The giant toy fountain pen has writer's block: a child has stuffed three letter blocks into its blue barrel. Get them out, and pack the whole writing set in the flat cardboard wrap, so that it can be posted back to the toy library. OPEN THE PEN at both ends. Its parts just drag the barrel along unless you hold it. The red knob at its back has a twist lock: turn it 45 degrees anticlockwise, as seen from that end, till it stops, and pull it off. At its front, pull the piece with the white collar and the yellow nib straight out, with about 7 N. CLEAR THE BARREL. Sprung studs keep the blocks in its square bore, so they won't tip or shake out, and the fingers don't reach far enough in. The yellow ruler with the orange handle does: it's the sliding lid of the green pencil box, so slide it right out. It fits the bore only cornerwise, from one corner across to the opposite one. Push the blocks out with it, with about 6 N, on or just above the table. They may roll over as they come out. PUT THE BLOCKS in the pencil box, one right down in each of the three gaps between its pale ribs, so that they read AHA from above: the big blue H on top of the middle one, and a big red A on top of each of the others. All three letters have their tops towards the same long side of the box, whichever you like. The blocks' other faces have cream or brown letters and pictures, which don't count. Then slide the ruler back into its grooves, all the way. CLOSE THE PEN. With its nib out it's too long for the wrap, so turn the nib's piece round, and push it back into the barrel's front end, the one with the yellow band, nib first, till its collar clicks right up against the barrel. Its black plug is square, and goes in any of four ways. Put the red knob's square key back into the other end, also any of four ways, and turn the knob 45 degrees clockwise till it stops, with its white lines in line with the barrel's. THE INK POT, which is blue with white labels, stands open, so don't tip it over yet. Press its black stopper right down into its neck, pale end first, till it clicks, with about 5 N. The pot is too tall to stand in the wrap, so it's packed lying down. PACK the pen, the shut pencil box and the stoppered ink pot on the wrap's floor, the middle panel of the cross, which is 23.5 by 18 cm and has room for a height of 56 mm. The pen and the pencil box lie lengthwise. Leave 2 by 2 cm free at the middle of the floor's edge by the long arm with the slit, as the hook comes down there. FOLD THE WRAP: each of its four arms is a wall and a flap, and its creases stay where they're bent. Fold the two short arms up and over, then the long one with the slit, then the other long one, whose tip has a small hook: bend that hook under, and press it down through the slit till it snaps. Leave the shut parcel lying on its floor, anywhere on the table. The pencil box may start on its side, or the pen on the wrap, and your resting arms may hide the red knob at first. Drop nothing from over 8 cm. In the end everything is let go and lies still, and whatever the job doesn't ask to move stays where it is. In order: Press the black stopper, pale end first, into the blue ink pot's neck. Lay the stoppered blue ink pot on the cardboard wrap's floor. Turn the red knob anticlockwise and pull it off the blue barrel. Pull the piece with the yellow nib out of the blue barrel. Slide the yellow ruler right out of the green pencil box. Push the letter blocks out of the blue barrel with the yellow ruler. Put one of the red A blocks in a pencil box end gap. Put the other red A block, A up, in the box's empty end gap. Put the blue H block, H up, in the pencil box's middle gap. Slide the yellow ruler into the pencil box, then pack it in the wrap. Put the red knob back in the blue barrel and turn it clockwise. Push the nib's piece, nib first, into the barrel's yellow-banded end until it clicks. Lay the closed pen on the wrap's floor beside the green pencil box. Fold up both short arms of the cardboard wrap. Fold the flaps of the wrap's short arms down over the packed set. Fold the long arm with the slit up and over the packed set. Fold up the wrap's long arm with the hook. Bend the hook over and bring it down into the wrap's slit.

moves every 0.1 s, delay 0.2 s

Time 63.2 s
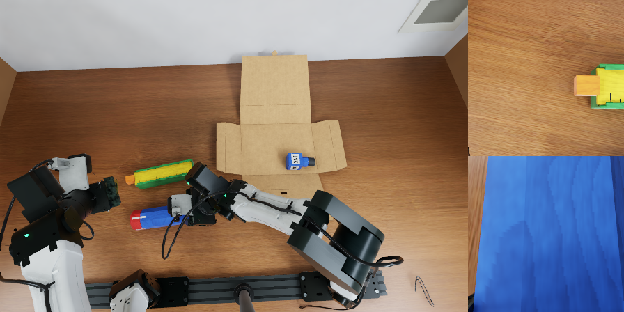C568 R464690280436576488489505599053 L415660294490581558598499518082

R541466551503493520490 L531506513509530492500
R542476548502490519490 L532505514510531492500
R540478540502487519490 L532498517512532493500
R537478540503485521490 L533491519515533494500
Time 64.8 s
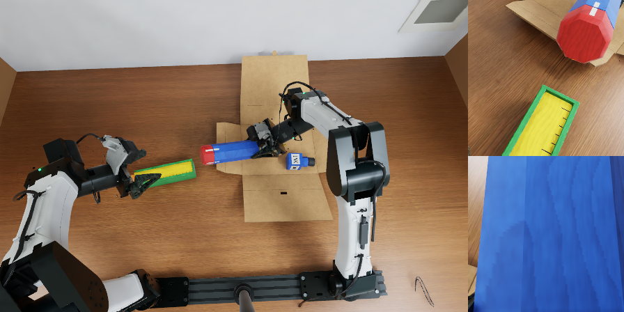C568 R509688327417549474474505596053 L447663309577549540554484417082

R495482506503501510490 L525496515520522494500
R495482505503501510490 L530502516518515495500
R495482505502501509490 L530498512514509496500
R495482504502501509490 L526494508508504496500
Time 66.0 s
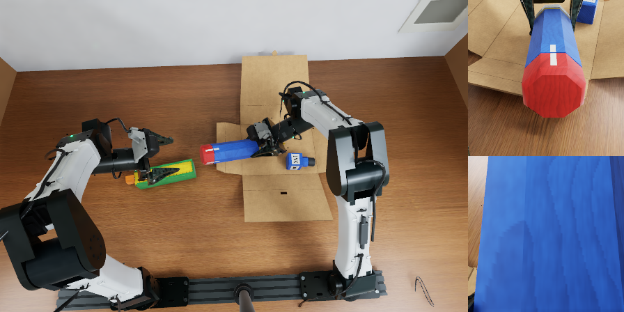C568 R509687328416548475473502596053 L459664315589539525527499404082

R497489502501501505490 L503493501501499496500
R498492501501501504490 L502493501501500496500
R499493501501501503490 L502493500500500496500
R499493501501501503490 L502493500501500496500
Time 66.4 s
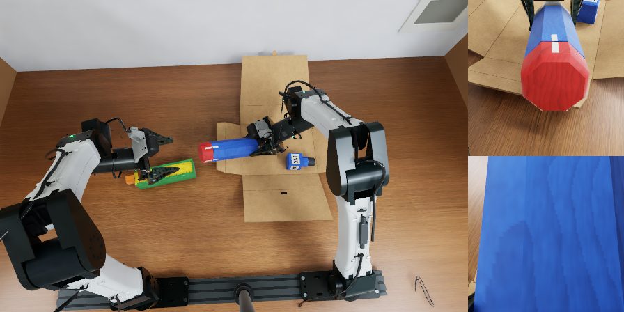C568 R508685329414544475473501596053 L459664315589539525527500404082

R499493500 L502493501501500496500
R499493500 L502493501502500496500
R499493500 L503493501502500496500
R499493500 L502493501502500496500
R499493500 L502493501501500496500
R499493500 L502493501502500496500
R499494500 L502493501502500497500
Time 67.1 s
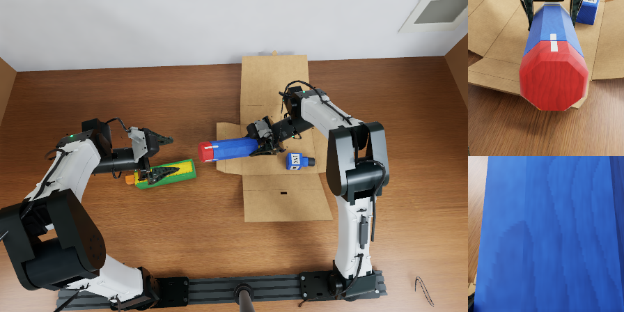C568 R508685329414544475473500596053 L459664315589539525527499404082

R500495499 L502493501502500497500
R500496499 L502493501501500497500
R501496498 L502493501502500497500
R501496498 L502493501502500497500
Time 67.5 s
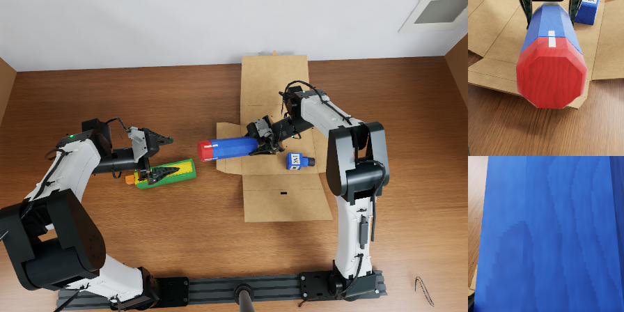C568 R507684329413542476473500596053 L459664315589539525527499404082

R501497498 L502493501501500497500
R501497498 L502493501501500497500
R501497498 L502493501502500497500
R501497498 L502493501502499497500
R501496498 L502493501502500497500
R501497498 L502493500501500496500
R501496499 L502493500501500496500
R501496499 L502493501501500496500
R501496499 L502493501501500496500
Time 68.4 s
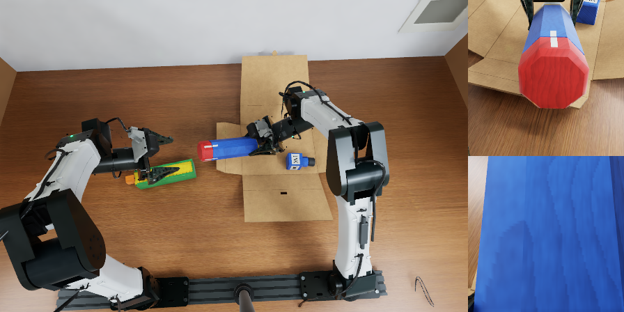C568 R507684329413542476473500596053 L459664315589539525527499404082

R501496499 L502493501501500497500
R501496499 L502493501501500497500
R501496499 L502493501501500496500
R501495500 L502493501501500496500
R501495500 L502493501502500497500
R500496501 L502493501502500497500
R500498501 L502493501502500497500
L502493501502500497500
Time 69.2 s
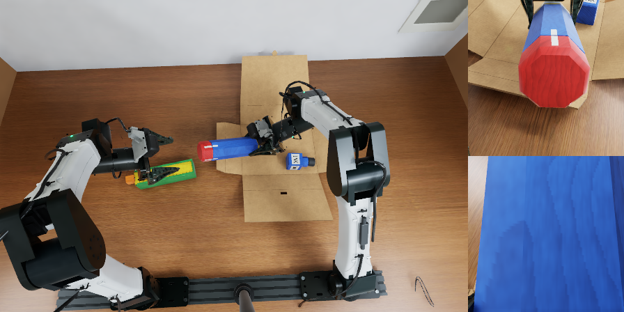C568 R507684328413542476473500596053 L459664315589539525527499404082

L502493501502500497500
L515501503502500496500
L528508504502500495500
L539512500497501493500
L540510495492500492500
L529505495490499492500
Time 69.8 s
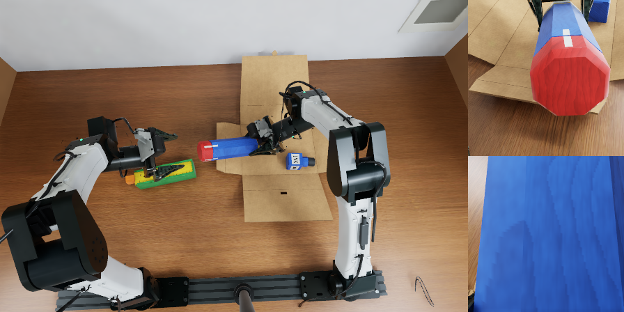C568 R507684328413542476473500596053 L465668319589537527525510404082

L524504493488498493500
L520503495491499494500
L517502494492499495500
L515502495493499496500
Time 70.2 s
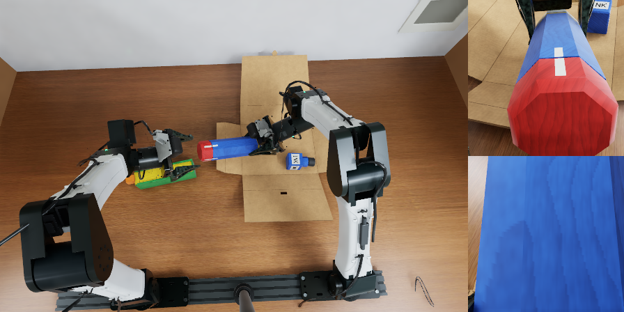C568 R507683328413542476473499596053 L473671320590534527526507404082

L514502496494500497500
L511501495494500498500
L510502495495500499500
L509504496496500499500
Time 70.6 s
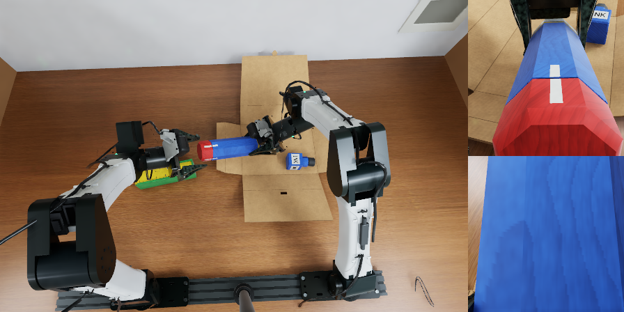C568 R507683329413542476473499596053 L477671320591532526527503404082

L510505497497500500500
L506503498497499500500
L503502499496498500500
L501502499496499500500
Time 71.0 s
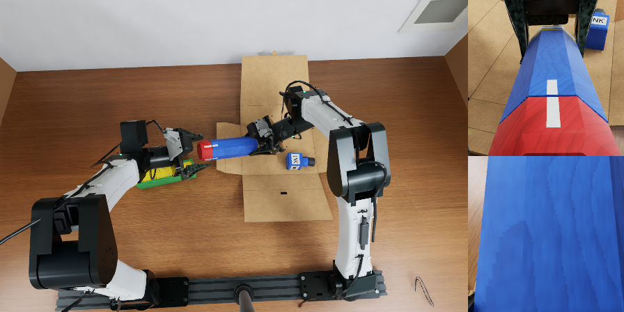C568 R507683329413542476473499596053 L479671321591531526526504404082

L501503498497499500500
L502502498
L502502498
L502502497
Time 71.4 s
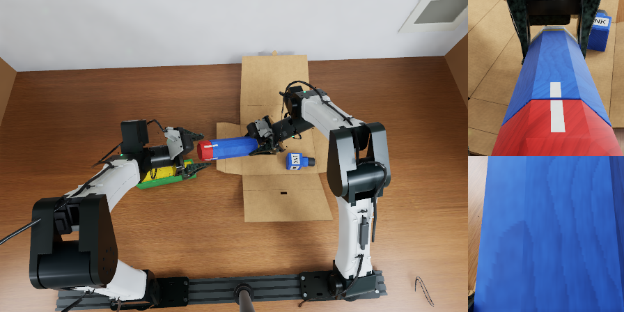C568 R507683329413542476473499596053 L479671321591532527527502404082

L502503497
L501502497
L502503497
L502503497
L502502497
L502503497
L502503497
L502503497
L502503497
L502503497
L502503497
L501501497
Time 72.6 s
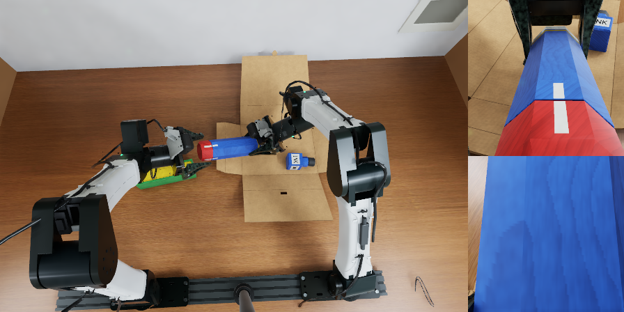C568 R507683329413542476473499596053 L479671321591532527528502404082

hold
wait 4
L500499499500500500492
L500499500500500500492
L500499500500500500484
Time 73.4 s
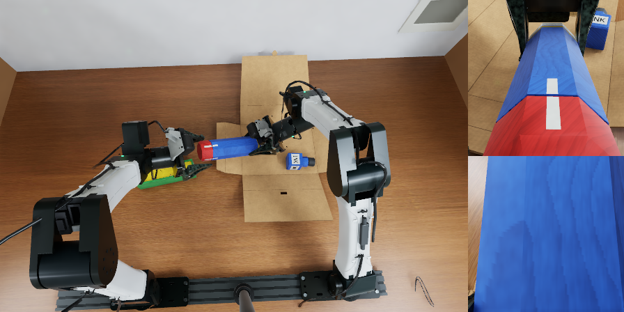C568 R507683329413542476473499596053 L480672320591532527528501404078

L500500500500500500484
L500500500500500500484
L500500500500500500484
L500499500500500500484
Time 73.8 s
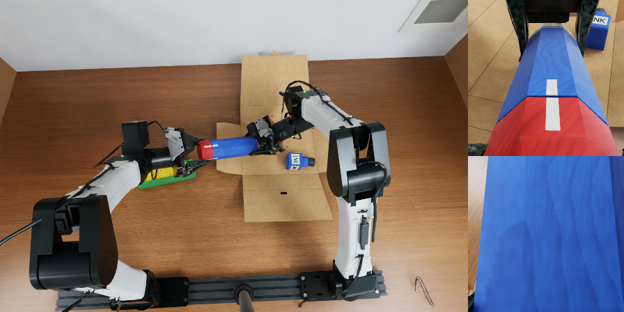C568 R507683329413542476473499596053 L479672320591532527528501404056

L501499499500501499484
L501499499500501499492
L501499499500501499492
L501499499490497497492
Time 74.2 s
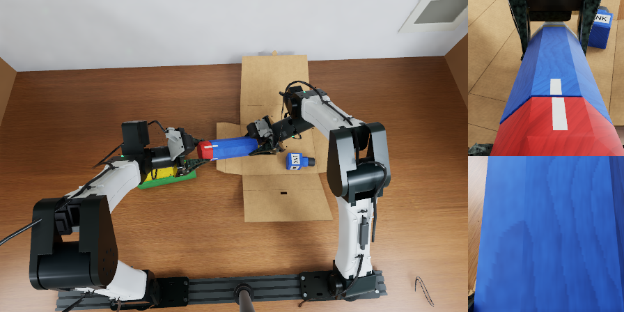C568 R507683328413542476473499596053 L479672321591533527528501404053

L501499499480494494490
L501499499471491491490
L500499499465489489490
L500500500462488488490
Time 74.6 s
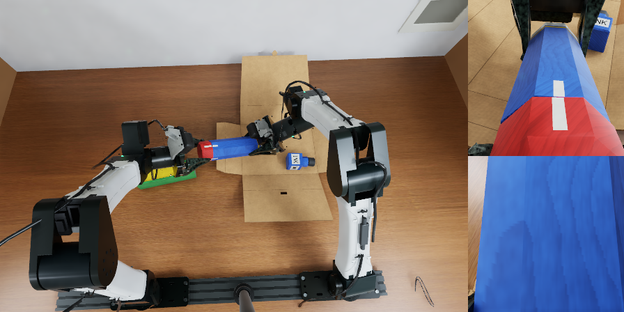C568 R507683328413542476473499596053 L479672320591533527532488406053

L500499500461487488490
L500499500461487488490
L500499500462488488490
L500499500468490490490
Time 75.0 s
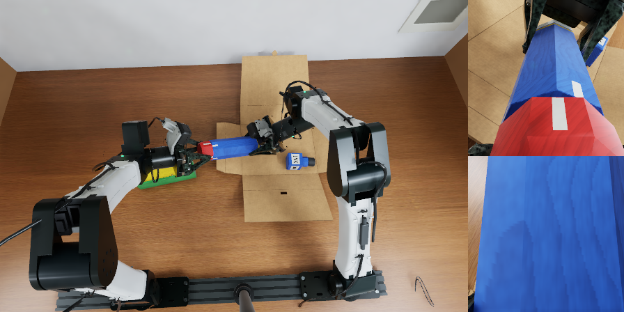C568 R507683329413542476473500596053 L479672321591533527540453421053

L500499500473491491490
L496498500485495495490
L493497498495499497490
L490495498503501499490
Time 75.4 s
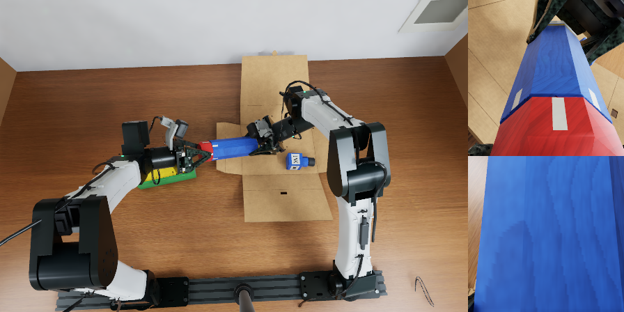C568 R508684328413543476473500596053 L479672321590533527543432441053

L489494498507503500490
R503499502 L485492498507503500490
R503499503 L481490498506502500490
R503499503 L480490498505501499490
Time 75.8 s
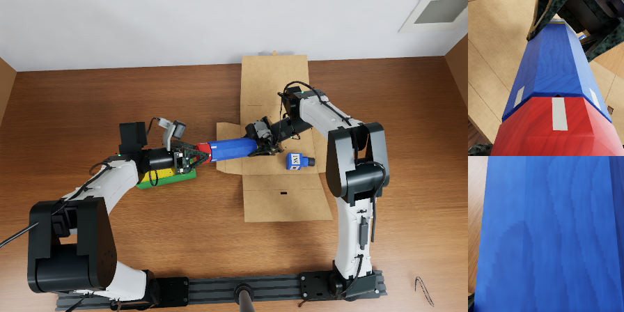C568 R507684328413543475472500596053 L477671319590534525543432440053

R503499503 L481489500506501499490
L487486507510501499490
R497503497 L492485511511501499490
R497503497500498497490 L495487510509501499490
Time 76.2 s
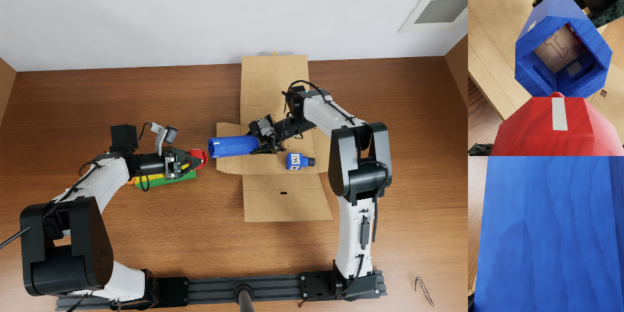C568 R508683329411540477475500597053 L472672315590536524543429444053

R497503497500498497490 L496487510508501499490
R497503497501498497490 L496487510508501499490
R497503498501498497490 L496487510507501498490
R497503497501498497490 L496487510507500498490
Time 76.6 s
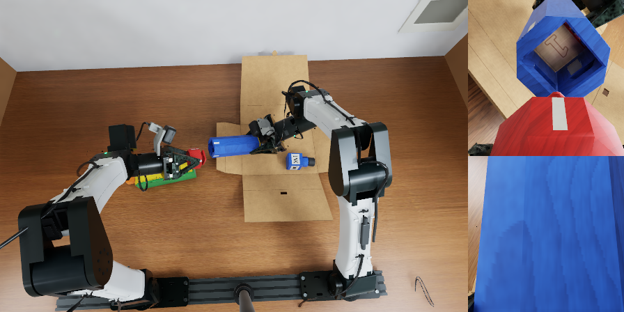C568 R508682329411540477475500597053 L472672315590535524543431442053

R498504497501498497490 L496487510506500498490
R498504497501498497490 L496488510506500498490
R498504497501498497490 L496488510506500498490
R497504497501498497490 L496488509506500498490
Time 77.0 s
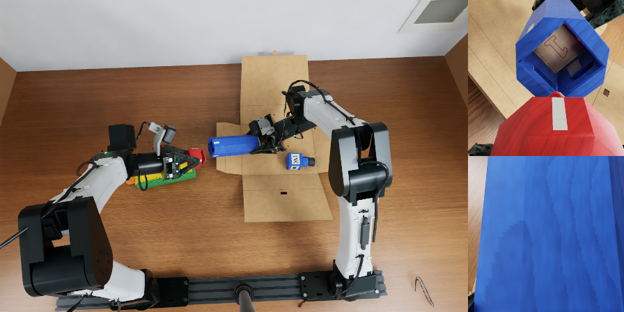C568 R508682329411540478475500597053 L472672316590535524543431441053

R497504497501498497490 L496488509505500498490
R499504497500498497490 L496488509506500498490
R499505497500498497490 L496488509506500498490
R499505498501498498490 L496488509506500498490
R499505498501498498490 L496488509506500498490
R499505498501498497490 L496488509506500498490
R499505498501498497490 L496488509506500498490
R499505498501498497490 L480486510505498499490
R499505498501498498490 L465485510503496499490
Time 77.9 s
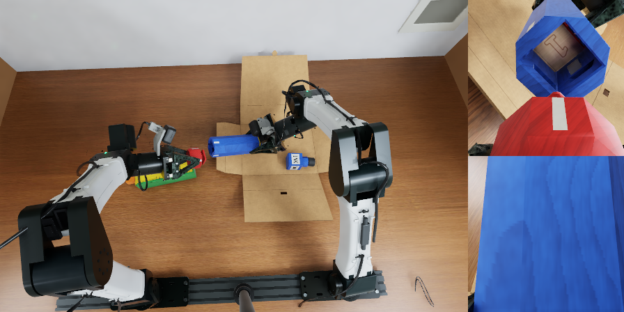C568 R508682330411540478475499597053 L472671316591535525542431441053

R499505498501498498490 L451489505501491505490
R499505498501498497490 L446497499498487510490
R499505498501498497490 L443507494492485513490
R499505498501498497490 L441509492488483515490
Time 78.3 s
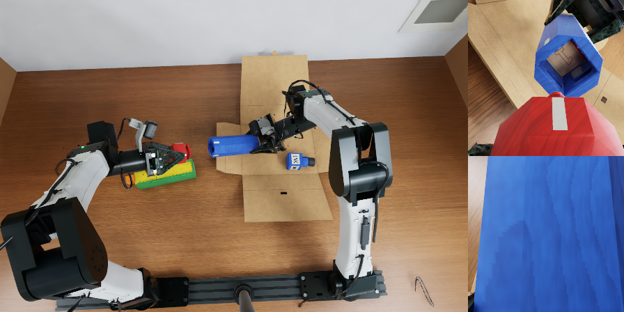C568 R508682330411540478475499597053 L458666316587536533548429449053

R499505498501498498490 L439509493487483516490
R499505498501498498490 L439511491485483516490
R499505498501498497490 L439516489482483515490
R499505498501498497490 L438520488479483514490
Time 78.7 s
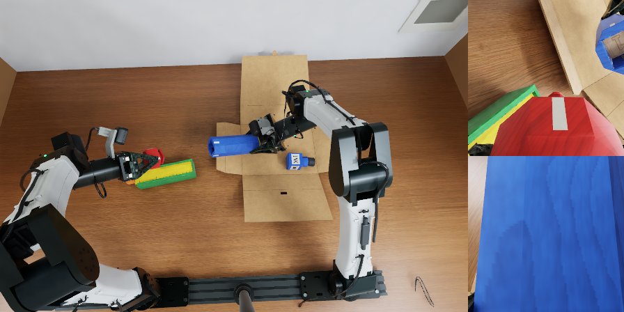C568 R508682330411540478475499597053 L439668313575551542564429472053

R499505498501498497490 L438521486478482513490
R499505498501498498490 L437522486477481512490
R499505498501498497490 L438523484476480511490
R499505498501498497490 L437522483475480511490
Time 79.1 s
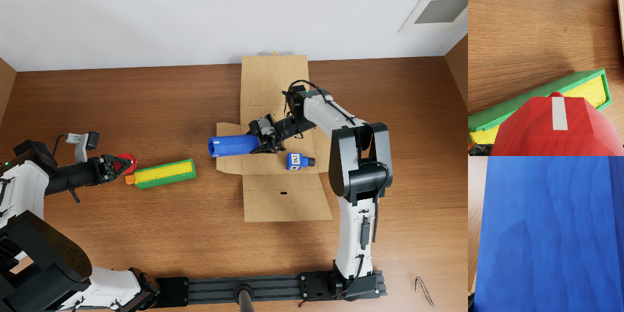C568 R508682330411540478475499597053 L420671310558567546577436497053

R499505498501498497490 L437521482475479510490
R499505498501498497490 L436522481475479510490
R499505498501498498490 L437522480475479510490
R499504498 L437522479475479510490
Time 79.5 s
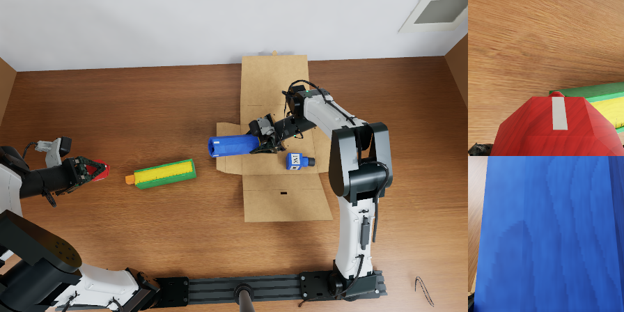C568 R508682330411540478475499597053 L400674307541581542581447525053

R499504498 L437522479475478510490
R499504498 L436522478475477510490
R499504498 L437521476474477510490
R499504498 L437521475474477510490
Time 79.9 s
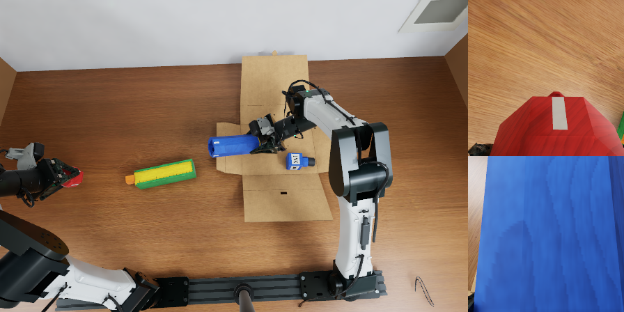C568 R508682330411540478475499597053 L381677303524592533578462550053

R499504498 L438521475474477510490
R498504499 L439521475475476511490
R498503499 L446523475477479510490
R498502500 L451524476479482508490
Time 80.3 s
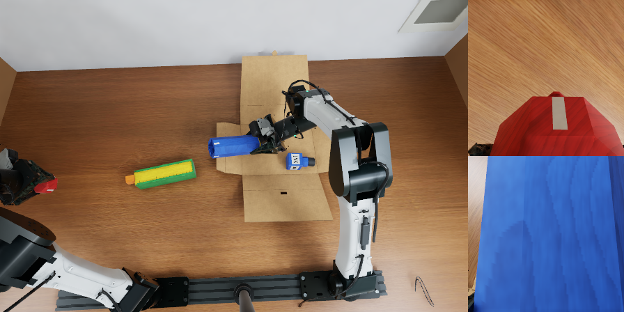C568 R508683329412541477475499597053 L362680299509598517568481571053

R499502501 L470536478483487504490
R499502501 L485548481487492502490
R499502501 L496546483490495500490
R499502501 L504543483490497497490
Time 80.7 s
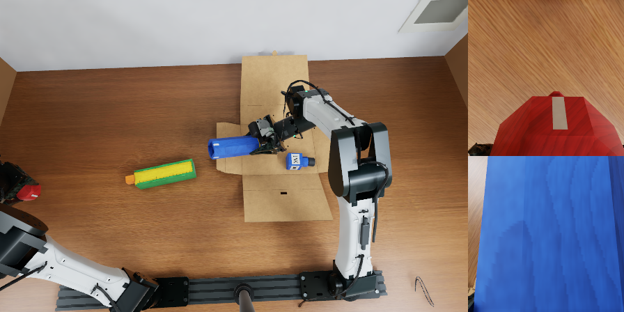C568 R508683329412542477474499597053 L351686296500600508559494581053

R499502501 L504537485490497497490
L502534486491498497490
R499502501 L503524488492498498490
L504514490493499500490
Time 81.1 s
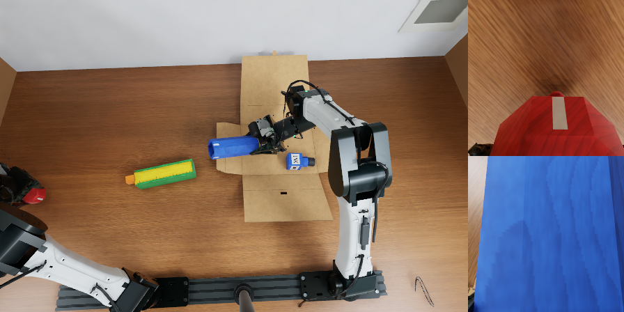C568 R508683329412542477474499597053 L351692295500600506558495582053

R499502500 L503511490493499500490
R500502500 L503511490493498500490
R500503500 L501510490493498500490
R500503500 L501510490493498500490
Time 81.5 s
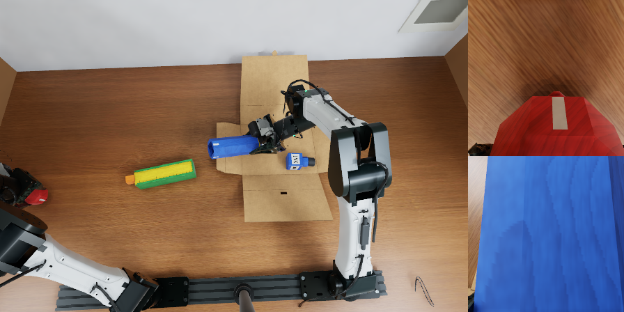C568 R508683329412542477474498597053 L352694295501600505557495582053

R500503500 L501510490493499500490
R500503500 L501510490493499500490
R500503500 L501510490493499500490
R500503500 L501510490493499500490
R500503499 L501510490494499500490
R500503499 L501509491494499500490
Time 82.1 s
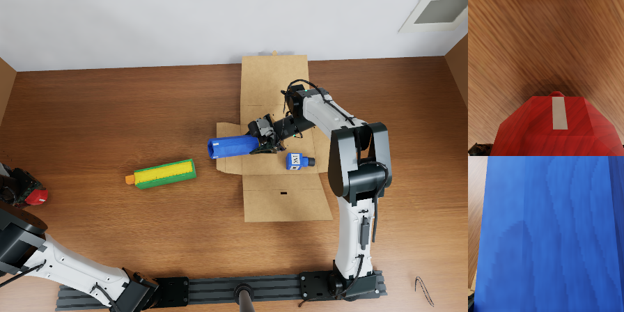C568 R508682329412542477474498597053 L351694294500600504557496582053

R500503499 L503509493495499499490
R500503499 L503509494496499499490
R500503499 L503509495497499499490
R500503499 L504509496497499498490
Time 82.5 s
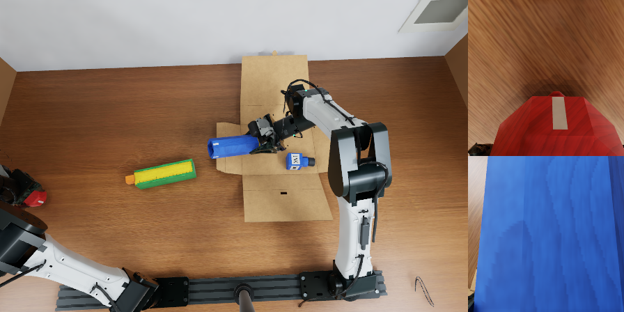C568 R508682329412542477474498597053 L351694293499600502557499582053

R500503499 L504508496497499498490
R500503499 L503508496497500498490
R500503499 L503508497
R500503499 L502507497
R500503499 L502508497
R501503499 L502507497
R500503499 L502508497
R500503499 L502508497
R501503499 L502508497
R501503499 L502507497
R501503499 L502507497
R501503499 L502507498
R501503499 L502507498498500499526
R501503499 L502507498498500499526
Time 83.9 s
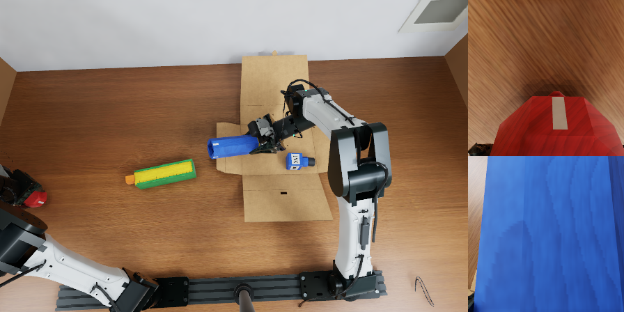C568 R508682329412542477474498596053 L351694293499600501556499583053

R500503499 L502507498498500499516
R500502500 L503507497
L503507497
L503507497
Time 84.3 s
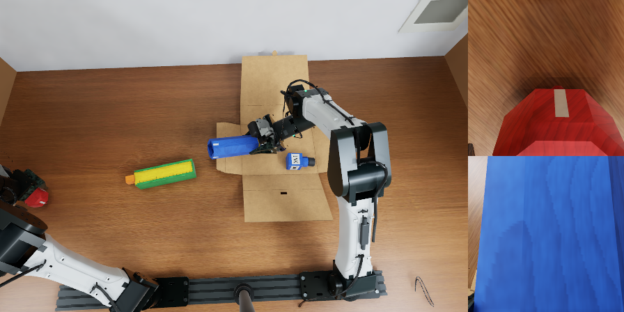C568 R508683329412542477474499596053 L351694293499600501556499583078

R505489496500501498490 L501481499499500501500
R509477493501502497490 L498454501501500503500
R510478488503505490490 L508448504502506505500
R509478486507508485490 L516449509504512508500
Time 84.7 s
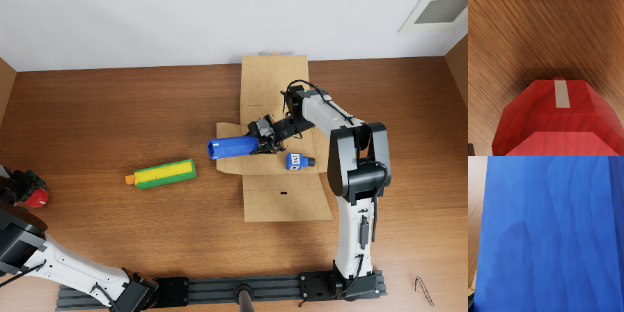C568 R508683328413543476474500596053 L354692291504600498556499583078

R513481485507512480490 L535460513506523508500
R516488480503514477490 L549473515508531508500
R516496480499514478490 L555482515509535508500
R516500484499513480490 L557484514509537507500
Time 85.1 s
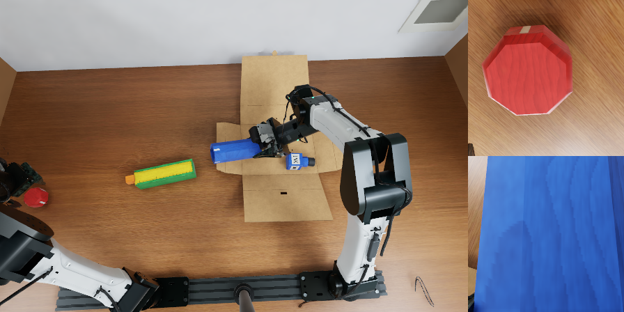C568 R512679323419557487481495598053 L361680295495600504569500572078

R512500492499510487490 L558484514509537506500
R509497498498507493490 L558484515510538505500
R505494501499504497490 L558485514511538504500
R503492501501503498490 L558486514512538503500
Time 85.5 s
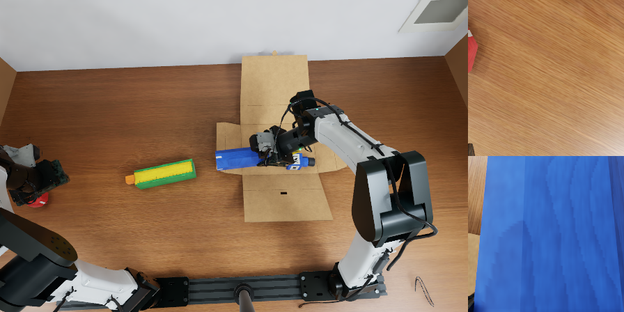C568 R515682320428569492489500599053 L379676298491599515590501544078

R503492502501502499490 L559486514512538502500
R503492501 L560486515512538501500
R502491501 L560486515513538500500
R502491502502502499490 L560487515513537499500
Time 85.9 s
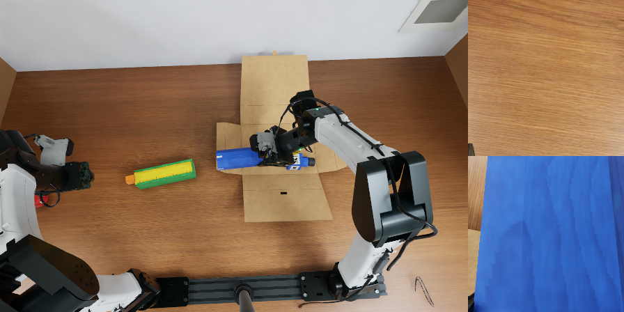C568 R515682320428569492490501599053 L397672302497596527600501508078

R502491502502502499490 L560487512512537497500
R502491502 L561488511512537495500
R502491502 L561487510512536494500
R502491502 L563487508511536494500
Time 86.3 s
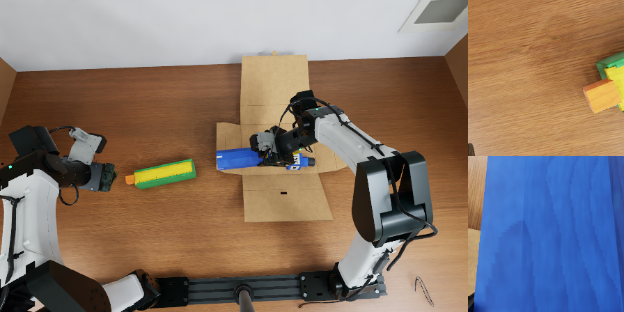C568 R515682320428569492490501599053 L415668306509593536596501473078

R502491502 L561485512511536493500
R502491502 L559484515511536492500
R502491502 L558483515511535491500
R502491502 L557481517511535491500
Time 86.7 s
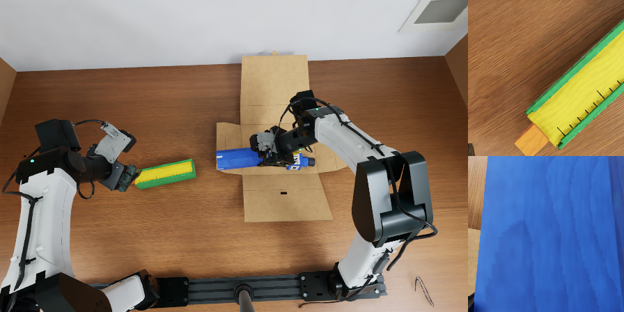C568 R515682320429570492490501599053 L432666309527589537581499441078

R501491502 L558482516511535490500
R501492502 L557482515510534489500
R500495501 L557482513509534488500
R500498500 L557481513509533488500
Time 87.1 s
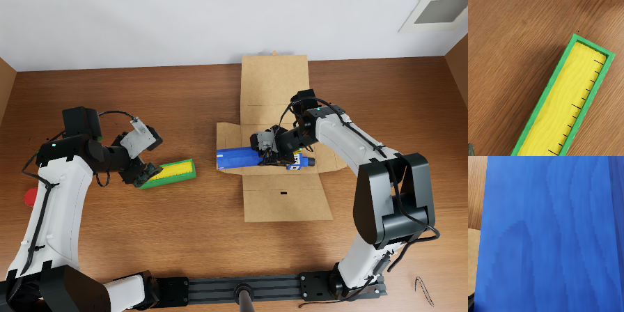C568 R515680320429570493491500600053 L449663312545584530557498418078

R500498501 L554482512509533487500
R501498501 L550483511508533487500
R501498501 L547488512508526488500
R500498501 L546491514509520490500
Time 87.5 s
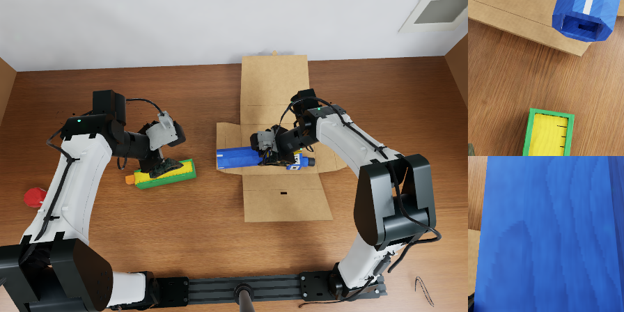C568 R515680320429570493491501600053 L465660315561578514527496404078

R500498501 L537502506504512492500
R500498501 L528512502501507495500
R501498501 L516511499499503496500
R501498501 L510508495497502496500
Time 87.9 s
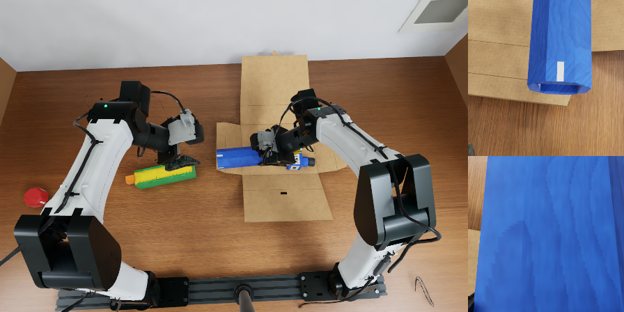C568 R515680320429570493491501600053 L476660318566575509511502401078

L506505496497501496500
L506504498497501496500
L506504498497501496500
L506504498497501496500
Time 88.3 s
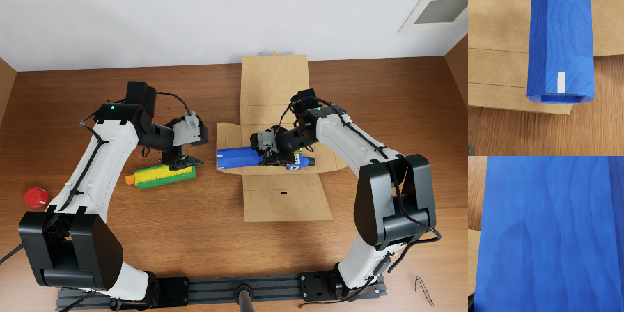C568 R515680320429570493491501600053 L477662317566575508510501401078

L506503498498501496500
L506502498498501496500
L505502498498501497500
L505502498498500497500
L505502498498500497500
